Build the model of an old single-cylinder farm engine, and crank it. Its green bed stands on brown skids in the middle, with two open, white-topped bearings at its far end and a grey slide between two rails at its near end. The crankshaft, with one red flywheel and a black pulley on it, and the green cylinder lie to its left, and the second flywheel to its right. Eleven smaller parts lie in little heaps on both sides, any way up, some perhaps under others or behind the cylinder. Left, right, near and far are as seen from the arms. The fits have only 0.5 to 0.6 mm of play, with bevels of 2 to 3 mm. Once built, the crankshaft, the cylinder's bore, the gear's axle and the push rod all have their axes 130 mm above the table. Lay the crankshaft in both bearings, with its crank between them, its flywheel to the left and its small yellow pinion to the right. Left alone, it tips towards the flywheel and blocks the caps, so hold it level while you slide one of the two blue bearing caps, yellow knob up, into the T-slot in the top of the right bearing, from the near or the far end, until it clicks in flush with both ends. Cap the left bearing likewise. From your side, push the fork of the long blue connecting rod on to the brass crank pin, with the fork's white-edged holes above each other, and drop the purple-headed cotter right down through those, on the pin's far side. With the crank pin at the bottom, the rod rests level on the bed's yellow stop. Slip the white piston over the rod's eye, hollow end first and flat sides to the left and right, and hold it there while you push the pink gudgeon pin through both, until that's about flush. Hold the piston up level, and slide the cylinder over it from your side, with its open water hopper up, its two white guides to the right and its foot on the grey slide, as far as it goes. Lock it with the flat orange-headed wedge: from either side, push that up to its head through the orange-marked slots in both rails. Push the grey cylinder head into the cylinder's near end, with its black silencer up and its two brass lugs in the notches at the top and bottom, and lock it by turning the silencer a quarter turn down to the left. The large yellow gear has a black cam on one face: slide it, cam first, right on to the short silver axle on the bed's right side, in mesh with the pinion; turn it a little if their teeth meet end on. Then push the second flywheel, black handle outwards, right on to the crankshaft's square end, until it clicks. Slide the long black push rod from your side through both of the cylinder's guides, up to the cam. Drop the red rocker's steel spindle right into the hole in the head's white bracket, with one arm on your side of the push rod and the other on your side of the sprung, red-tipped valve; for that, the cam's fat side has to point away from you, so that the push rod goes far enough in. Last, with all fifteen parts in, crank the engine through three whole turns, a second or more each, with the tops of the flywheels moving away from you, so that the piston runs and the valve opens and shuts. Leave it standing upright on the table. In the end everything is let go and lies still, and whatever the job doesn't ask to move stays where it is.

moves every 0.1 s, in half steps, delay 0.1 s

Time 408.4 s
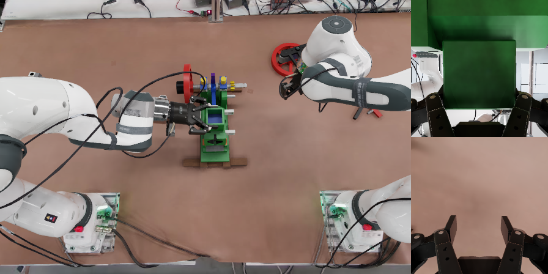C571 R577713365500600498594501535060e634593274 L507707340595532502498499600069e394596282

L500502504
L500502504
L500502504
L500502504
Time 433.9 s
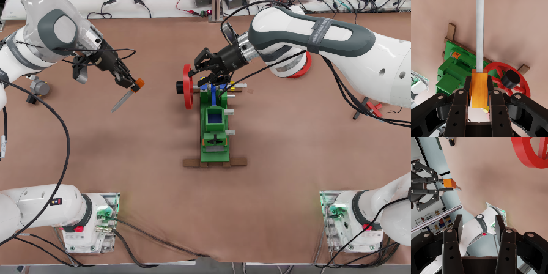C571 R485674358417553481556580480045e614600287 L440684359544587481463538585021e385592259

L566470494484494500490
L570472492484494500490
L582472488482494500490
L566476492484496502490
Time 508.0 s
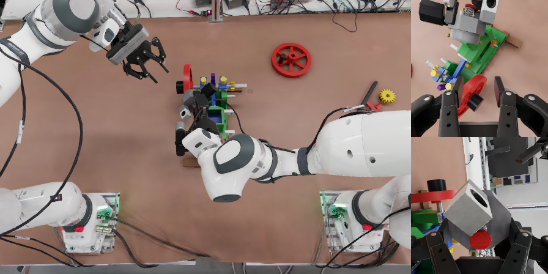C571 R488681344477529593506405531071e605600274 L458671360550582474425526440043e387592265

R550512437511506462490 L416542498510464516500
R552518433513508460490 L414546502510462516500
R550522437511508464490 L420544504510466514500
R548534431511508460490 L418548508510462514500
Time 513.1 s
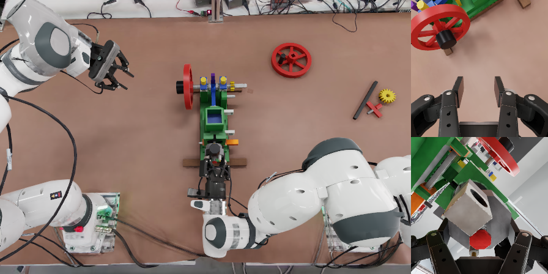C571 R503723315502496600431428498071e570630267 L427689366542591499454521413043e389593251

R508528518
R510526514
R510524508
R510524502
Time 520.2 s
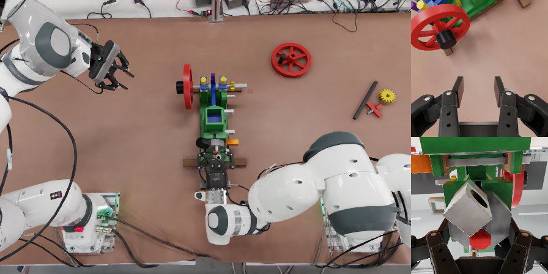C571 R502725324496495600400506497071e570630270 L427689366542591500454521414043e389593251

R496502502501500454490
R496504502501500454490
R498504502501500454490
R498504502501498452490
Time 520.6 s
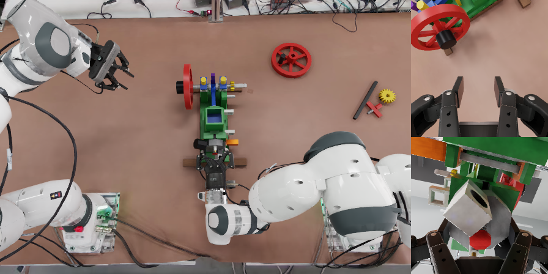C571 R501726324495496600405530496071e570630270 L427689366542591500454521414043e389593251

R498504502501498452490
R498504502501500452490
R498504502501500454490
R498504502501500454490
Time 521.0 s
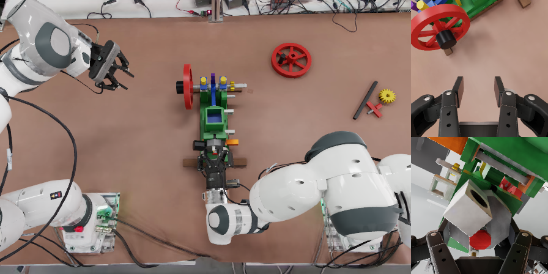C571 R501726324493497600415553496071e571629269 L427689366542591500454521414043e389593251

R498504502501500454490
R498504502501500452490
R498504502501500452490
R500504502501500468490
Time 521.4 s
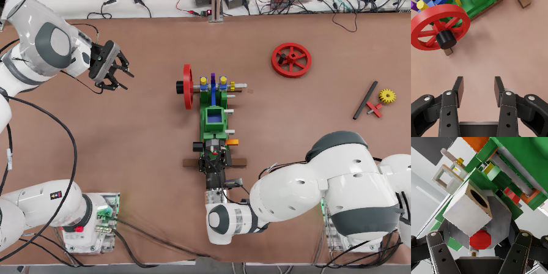C571 R501726324493498600429571496071e571629269 L427689366542591500454521414043e389593251

R500504502500500482490
R502504502500500488490
R502504502500500488490
R502504502500500490490
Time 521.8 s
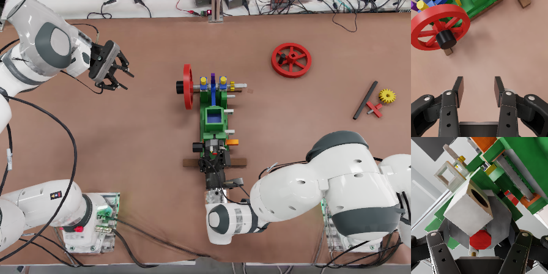C571 R500726324492498600432573496071e571629269 L427689366542591500454521414043e389593251

R502504502500500490490
R502504502500500490490
R502504502500500490490
R502504502500500490490
R502504502500500490490
R502504502500500490490
R502504502500500490490
R502504502500500490490
R502504502500500490517
R502504502500500490517
R502504502500500490517
R502504500500500492513
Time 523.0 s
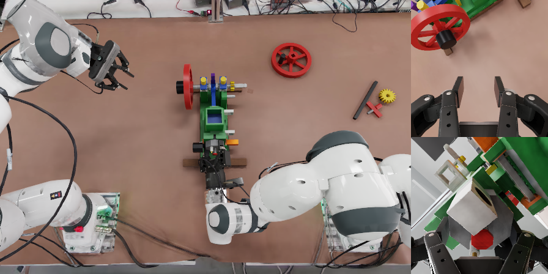C571 R501726326493497600435576498088e571629270 L427689366542591500454521414043e389593251

R496508486
R494510482
R494508484
R494508484
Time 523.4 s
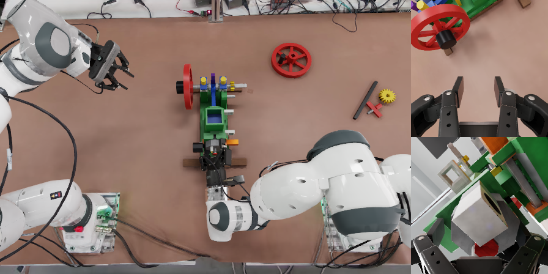C571 R501726326493498600436577498088e571628270 L427689366542591500454521414043e389593251

R494508484
R494506484
R494506484
R494502484498498506500
R494500484500498512500
R496500484500498510500
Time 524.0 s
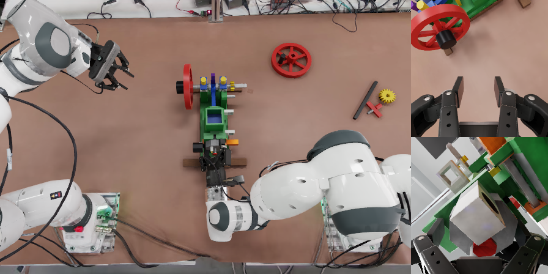C571 R501726326493498600436576497088e571628270 L427689366542591500454521414043e389593251

R496502484500498510500
R496504484500498510500
R498504484500500510500
R498504486500500510500
R498504486500500508500
R498504486500500508500
R498504486500500508500
R498504486500500508500
R498504486500500508500
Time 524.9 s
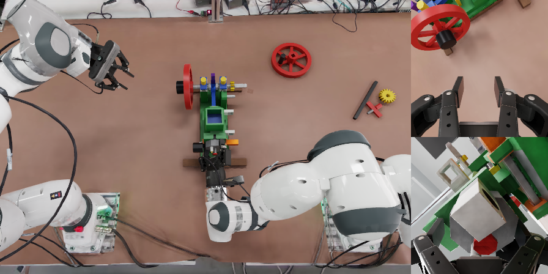C571 R501726326493498600435576497088e571628269 L427689366542591500454521414043e389593251

R498504486500500508500
R500504490
R502504494
R502504494
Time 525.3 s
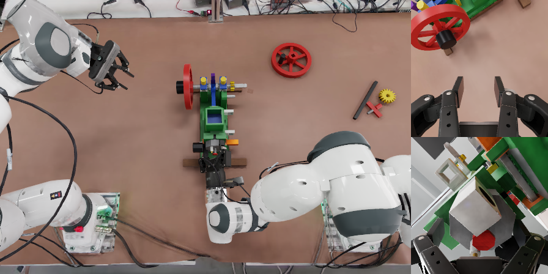C571 R500726325492498600433574496088e571628269 L427689366542591500454521414043e389593251

R502504494
R502504494
R500504494
R500502496
R502502496
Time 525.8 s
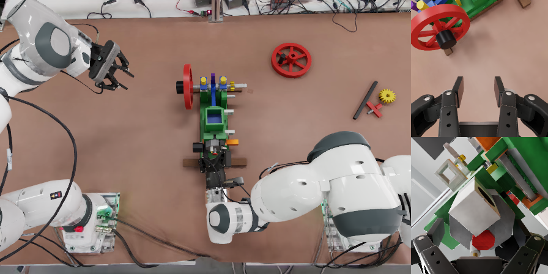C571 R500726324492498600432574496088e571628269 L427689366542591500454521414043e389593251

R502502496
R502502496
R502502498
R502502498
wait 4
R502502488
R503502478
R501504462
R501506452
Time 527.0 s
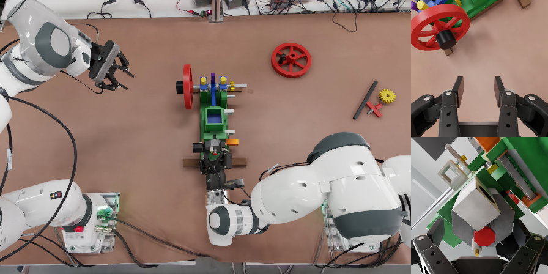C571 R501726321492498600432573496088e571628268 L427689366542591500454521414043e389593251

R506504438498506500500
R510504430496512500500
R524494429492518502500
R534486429490524504500
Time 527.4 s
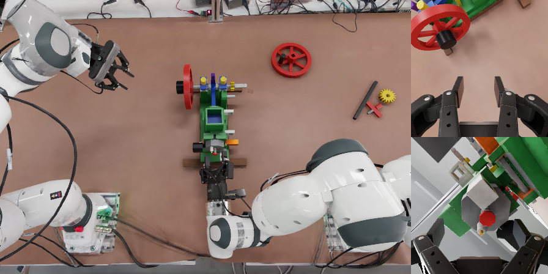C571 R504724309498500600431573498088e571628264 L427689366542591500454521414043e389593251

R538484443490524504500
R559464456488530506500
R583448466486538508500
R592438484484542512500
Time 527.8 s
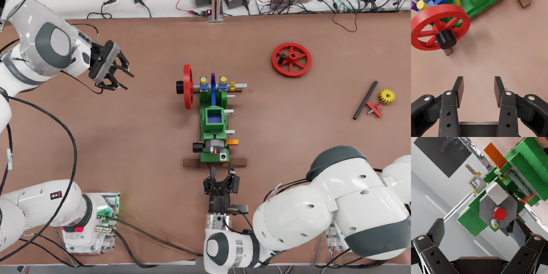C571 R512721301512504599430571505088e573626261 L427689366542591500454521414043e389593251

R590434500484542514500
R568448512486532512500
R571456528488532512500
R579462534488534512500
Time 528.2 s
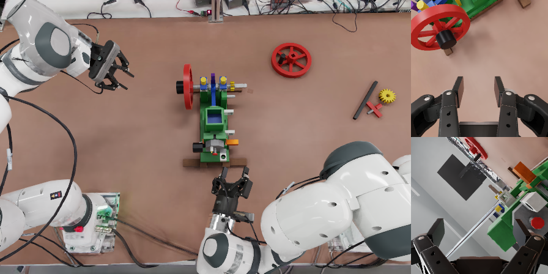C571 R523713299531512594428568515088e577620262 L427689366542591500454521414043e389593251

R571470532490526510500
R573468538490530512500
R579468540488536516500
R583468546488542518500
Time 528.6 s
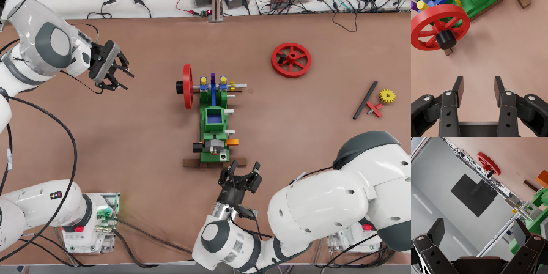C571 R534709303546518587428565525088e582615266 L427689366542591500454521414043e389593251

R583468552487544520500
R581472556489546522500
R580478558489546524500
R580484562491546526500
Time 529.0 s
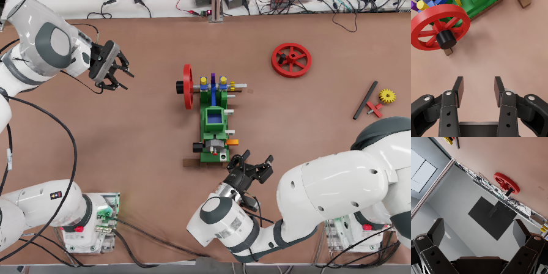C571 R547704310567527570432559542088e589609271 L427689366542591500454521414043e389593251

R580486564493546526500
R580488566493546528500
R580490566495546528500
R582494566497546528500
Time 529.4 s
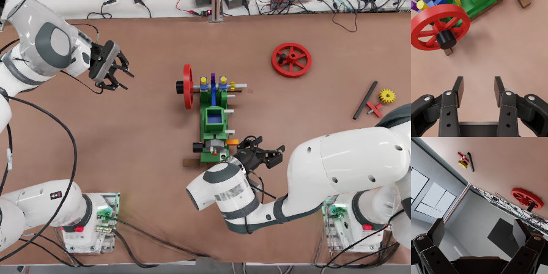C571 R558702320578536550438553558088e596605276 L427689366542591500454521414043e389593251

R582494566499546528500
R559498546499530522500
R559500546499530522500
R561502546501534522500
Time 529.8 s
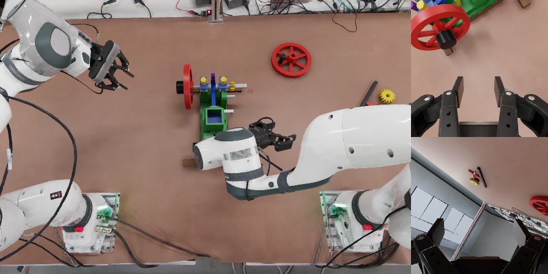C571 R566701327583543536445548569088e601603279 L427689366542591500454521414043e389593251

R549502537502526518500
R555502547503530520500
R561504552503536522500
R549504541503528520500
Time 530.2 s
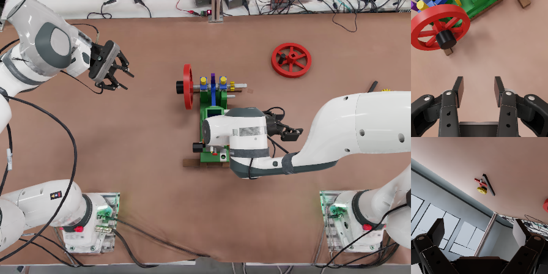C571 R574701333585548523454544578088e605601281 L427689366542591500454521414043e389593251

R557504548503530520500
R563504552505534522500
R553504541505528520500
R559506548507532520500
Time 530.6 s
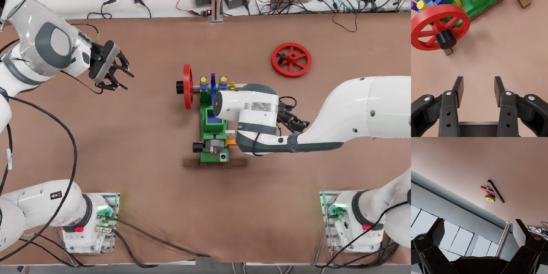C571 R581702340584554509465539585088e609600283 L427689366542591500454521414043e389593251

R565506552509536522500
R551506539508528518500
R559506546507532520500
R563508548509536520500
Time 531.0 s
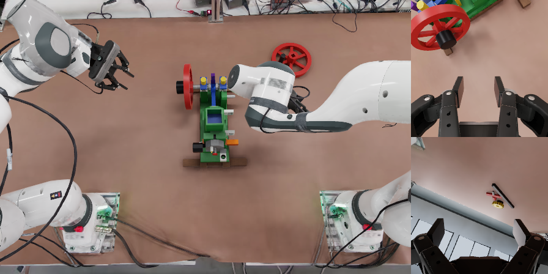C571 R589702347580559497477534591088e613599286 L427689366542591500454521414043e389593251

R551506539510528518500
R557508544512532518500
R561508548513536520500
R549506537512528516500
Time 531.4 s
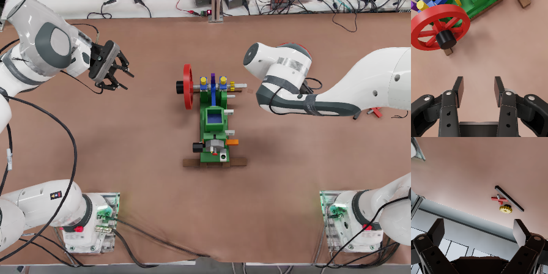C571 R597704353575565487492529595088e616599288 L427689366542591500454521414043e389593251

R557508544512532516500
R563508546514536518500
R549506537512528516500
R557506544514532516500
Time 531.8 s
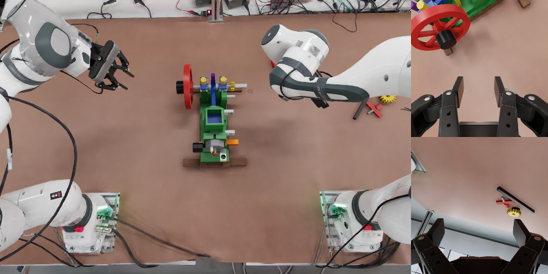C571 R606705359568570478506525597088e620599289 L427689366542591500454521414043e389593251

R561506548516536516500
R547504539514530514500
R555506543516534514500
R561506548518538514500
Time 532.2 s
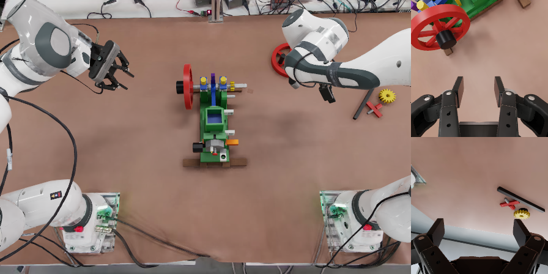C571 R614707364560575471521521596088e623599291 L427689366542591500454521414043e389593251

R547504541514528512500
R557504546516532514500
R563506548518538514500
R575510552520544515500
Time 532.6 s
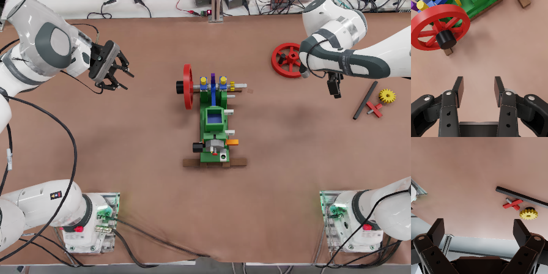C571 R624709369549580465539516591088e627599293 L427689366542591500454521414043e389593251

R585512554522548515500
R563508544518534510500
R563510544518534508500
R563512544518538508500
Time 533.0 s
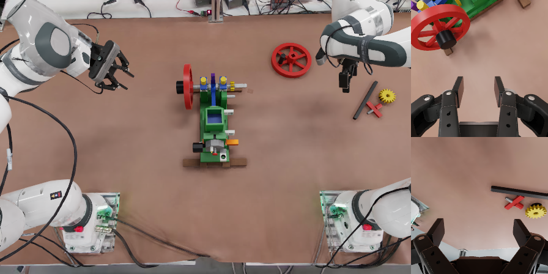C571 R634711374538585463554512583088e630599294 L427689366542591500454521414043e389593251

R575514546520542509500
R589518548522544509500
R577516542518536506500
R577520540516534504500
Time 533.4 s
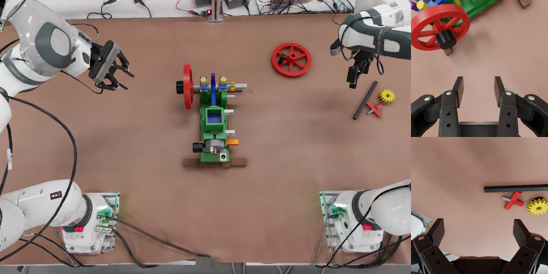C571 R645712378527589464570508571088e633599295 L427689366542591500454521414043e389593251

R579524538516534504500
R569526538514528502500
R581528536514530502500
R587530536514532502500
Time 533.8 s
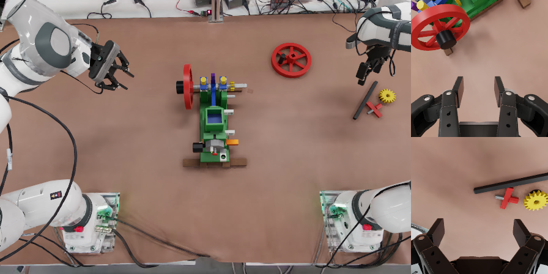C571 R654715381519592466580506559088e636599296 L427689366542591500454521414043e389593251

R583528534514528502500
R589530532514528500500
R593530530514530500500
R589530528514528500500
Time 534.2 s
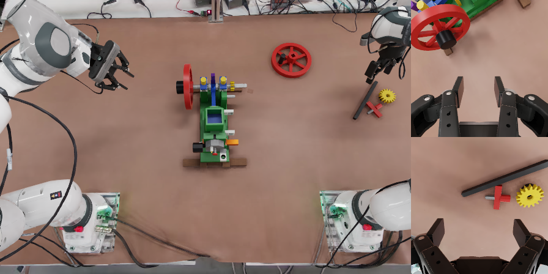C571 R665718384512594469588504547088e639600299 L427689366542591500454521414043e389593251

R595536525514526500500
R597540523512526498500
R601544521512526498500
R580536518510518498500
